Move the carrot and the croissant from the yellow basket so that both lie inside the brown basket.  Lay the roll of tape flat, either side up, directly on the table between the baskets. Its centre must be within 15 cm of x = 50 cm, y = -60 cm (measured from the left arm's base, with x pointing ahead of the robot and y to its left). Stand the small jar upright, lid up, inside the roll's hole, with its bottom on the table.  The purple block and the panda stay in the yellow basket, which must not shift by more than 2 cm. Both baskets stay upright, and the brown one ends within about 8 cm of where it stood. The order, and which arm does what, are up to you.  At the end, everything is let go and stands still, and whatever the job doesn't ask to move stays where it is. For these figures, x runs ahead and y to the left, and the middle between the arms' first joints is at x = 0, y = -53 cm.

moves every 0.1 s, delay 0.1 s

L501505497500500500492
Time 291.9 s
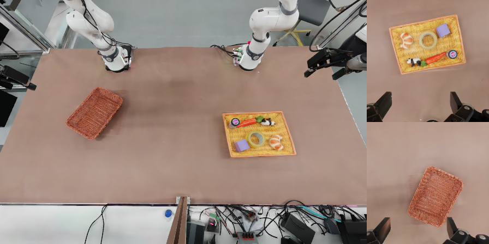C570 R354610323502600503400502507084e360566436 L615608330500600498401501514084e624564446

L501510494500500500492
L503524485500500500485
L505536477500500500492
L508553466500501500485
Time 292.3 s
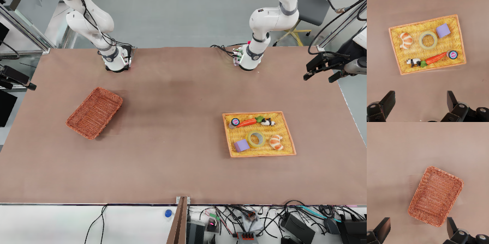C570 R354610323502600503400502507084e360566436 L615612328500600498401501513073e624564445

L510565460500501500492
L511574457500502500485
L512579458500502500492
L511581462500502500487
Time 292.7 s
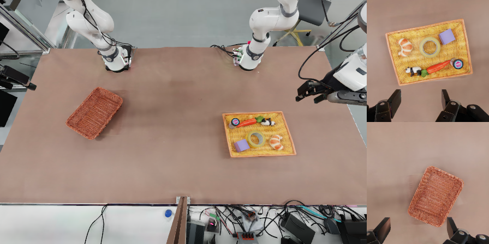C570 R354610323502600503400502507084e360566436 L617631317500600499401500513058e624566436

L511581467500502499494
L509582472500502499495
L509582476
L509583480499503499500
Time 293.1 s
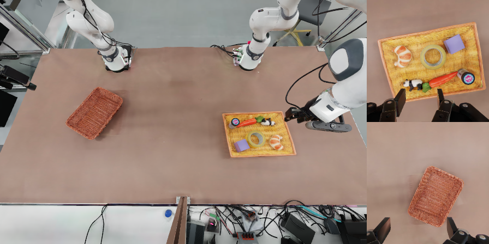C570 R354610323502600503400502507084e360566436 L619657306499600500401499513048e625571424

L509584483499503499500
L508583487499503499500
L507583490500503499500
L507575493500503499500
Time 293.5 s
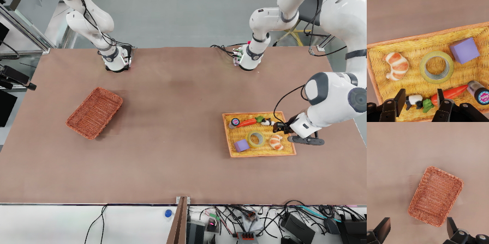C570 R354610323502600503400502507084e360566436 L620684301499600501401499513048e625577413

L506568494499503499500
L506554496499503499500
L506543497499503498500
L506529498499502498500
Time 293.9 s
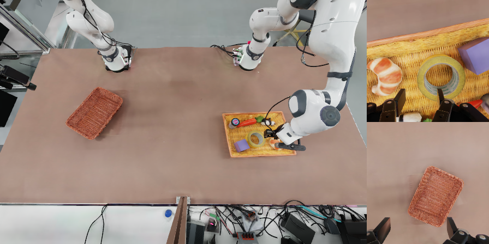C570 R354610323502600503400502507084e360566436 L620706300499600502401499514048e625583404

L506518498498502498500
L506508498498502498500
L505502499498502498500
L505499500498502498500
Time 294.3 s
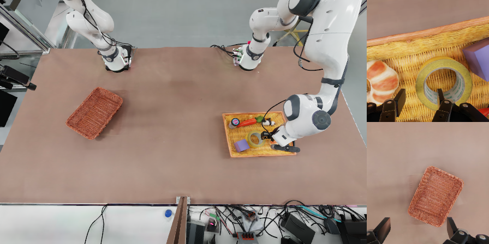C570 R354610323502600503400502507084e360566436 L620713300499600502401499514048e625586401

L505498500499502498500
L505498500499502498500
L505498501499502498500
L505498501499502498500
L505498501499502498500
L505498501499502498500
L505498501499502498500
L504498501
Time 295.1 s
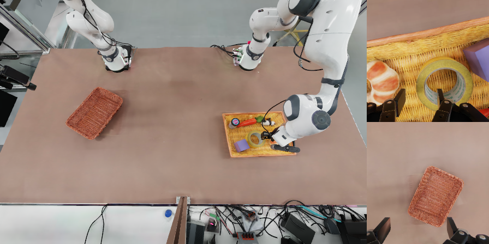C570 R354610323502600503400502507084e360566436 L621713300499600501401499515048e625586401

L503498501
L502499501
L502498502
L501498502
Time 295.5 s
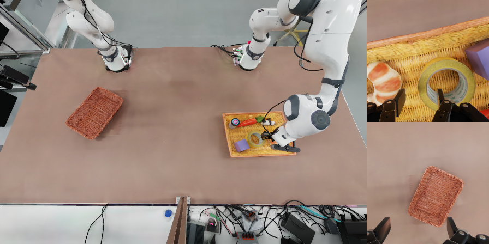C570 R354610323502600503400502507084e360566436 L621713299501600501401500516048e625586401

L501498502
L501498502
L501498502
L501498502
L500498502
L500498502
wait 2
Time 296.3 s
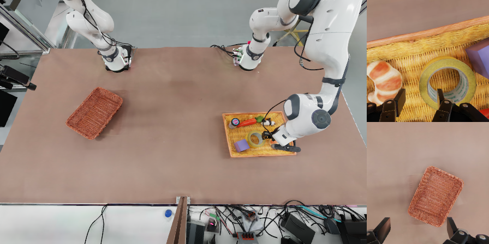C570 R354610323502600503400502507084e360566436 L622712300501600500401501515048e625586402

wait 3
L499506500
L499511500
L499522500
L499532499
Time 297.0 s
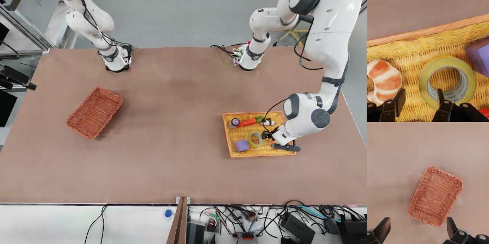C570 R354610323502600503400502507084e360566436 L622713300501600500401501516048e625586402

L499535497499500501500
L499535496
L499530495
L499525495
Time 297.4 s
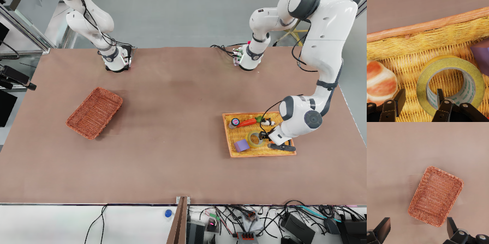C570 R354610323502600503400502507084e360566436 L622721301500600499401501516048e625588399

L499520495
L499518495
L499515494
L499513494
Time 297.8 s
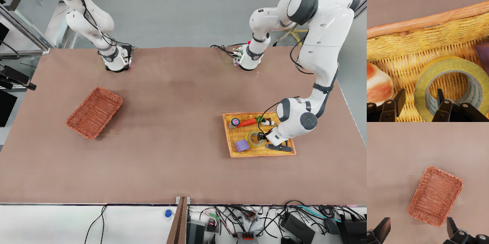C570 R354610323502600503400502507084e360566436 L622726301500600499401500516048e625590397

L499510494501500500460
L500508494501500500460
L500507493500500500460
L500507493500500500469
